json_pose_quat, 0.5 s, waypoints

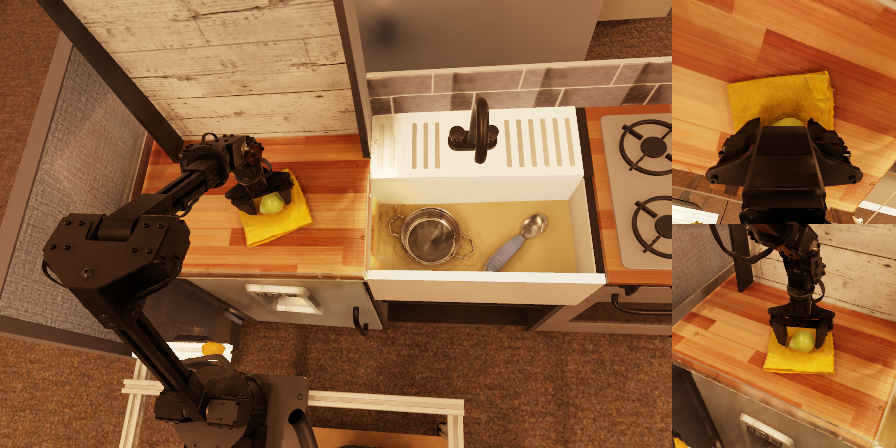R 309 -5 26, 0 0 -100, 35 -94 0, 47. Camera 8 -249 700, 36 18 -92, 8 -98 -16
{"arm": {"position": [0.309, -0.005, 0.026], "rotation": [0.002, 0.984, 0.178, 0.000], "gripper": 0.047}}

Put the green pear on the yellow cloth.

{"arm": {"position": [0.304, -0.005, 0.066], "rotation": [0.002, 0.984, 0.178, 0.003], "gripper": 0.048}}
